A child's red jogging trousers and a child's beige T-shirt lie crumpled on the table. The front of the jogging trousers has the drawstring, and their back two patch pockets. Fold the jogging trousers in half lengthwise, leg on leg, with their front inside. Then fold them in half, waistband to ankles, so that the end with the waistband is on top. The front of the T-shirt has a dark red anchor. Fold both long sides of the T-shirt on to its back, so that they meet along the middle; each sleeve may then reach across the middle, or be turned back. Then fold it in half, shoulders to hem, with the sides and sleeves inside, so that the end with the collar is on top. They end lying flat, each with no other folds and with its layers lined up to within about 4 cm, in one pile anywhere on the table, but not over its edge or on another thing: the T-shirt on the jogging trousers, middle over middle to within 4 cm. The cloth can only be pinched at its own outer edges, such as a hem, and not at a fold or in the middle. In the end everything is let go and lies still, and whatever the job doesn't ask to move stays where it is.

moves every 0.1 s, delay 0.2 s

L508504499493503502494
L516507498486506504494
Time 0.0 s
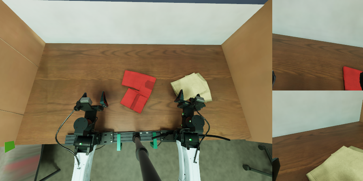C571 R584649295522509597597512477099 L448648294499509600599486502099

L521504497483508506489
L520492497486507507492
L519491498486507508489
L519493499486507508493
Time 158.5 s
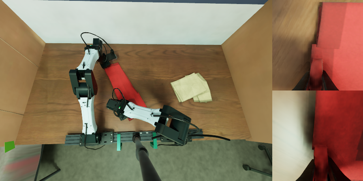C571 R492697270499600497585502552012 L453696366518596520550508414012

R518491515500480502490 L464493482499480503490
R518491516500478502490 L464493478499479503490
R515491514500481503490 L470493479499482503490
R515491515500480503490 L466493476499480503490
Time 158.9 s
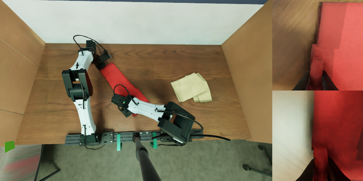C571 R498697276501600497575501566012 L443696362514596523564509424012

R516491516500479503490 L464493473499478503490
R513491513500482503490 L470493475499481503490
R514492514500481503490 L470493471499480503490
R514491514500479504490 L472493467500479503490
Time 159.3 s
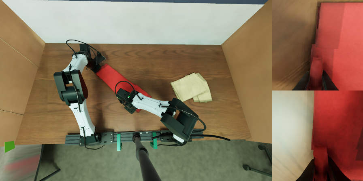C571 R503697281502600497561501579012 L434696356511596524577508437012

R513491512500481504490 L476494467499481503490
R513491512500481504490 L477494463499481503490
R512492511500480503490 L479494460499480503490
R512492511500481503490 L481495459498481503490
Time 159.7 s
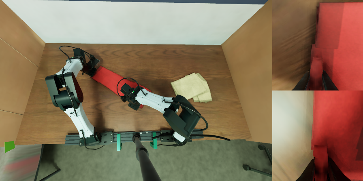C571 R508697286502600496547502588012 L426696348506596526587507451012

R512492511500480503490 L480495458499480503490
R512492511499480503490 L481495456499479504490
R511492510499481503490 L483495458498480504490
R508492510500482503490 L486496457499481504490
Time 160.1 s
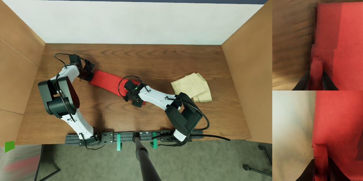C571 R512697291503600496530503595012 L421696337502597526594507467012

R507493509500482503490 L489496454500481504490
R507493509500482503490 L491497449499481503490
R507494509500482503490 L492497448498480503490
R506494509499482503490 L494497450499481503490
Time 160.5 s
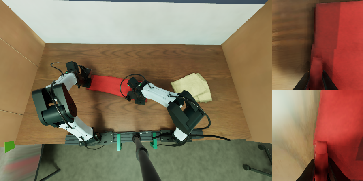C571 R516697294503600496513503599012 L418696324497597525598508483012

R504495508499483503490 L495498452499482503490
R502495506499487503490 L496498464499486503490
R501495505500489503490 L496498469499487504490
R500495505500490502490 L496498472500489504490
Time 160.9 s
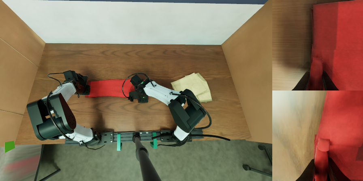C571 R519697297503600496496504600012 L417696310493597523600507499012

R500495505500492502490 L496498471499489504490
R500495505499493502490 L496498474499490503490
R501495505499494502490 L497498478500491503490
R500496504499495502490 L497499480500492503490
